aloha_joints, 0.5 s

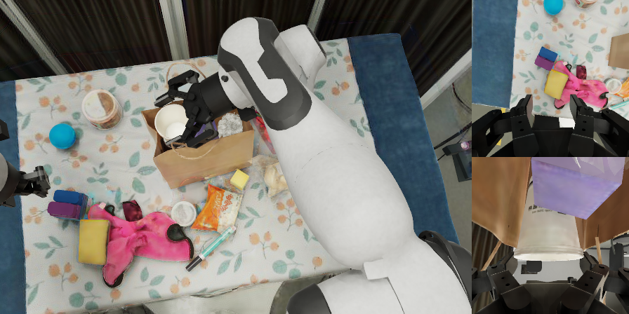R joints 20 17 -7 -114 68 106 7, 519 75 267, -22 85 -48, -97 -26 0, 79. L joints 7 -30 3 -145 2 115 -51, 377 318 323, 0 0 -100, 26 -97 0, 48. Camera 203 -45 1143, 26 -1 -96, -6 -100 0
[0.118, -0.524, 0.055, -2.528, 0.026, 2.000, -0.894, 0.57, 0.343, 0.299, -0.120, -1.985, 1.183, 1.850, 0.119, 0.93]

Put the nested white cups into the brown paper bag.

[0.118, -0.524, 0.055, -2.528, 0.026, 2.000, -0.894, 0.57, 0.327, 0.257, -0.129, -1.974, 1.152, 1.812, 0.163, 0.94]
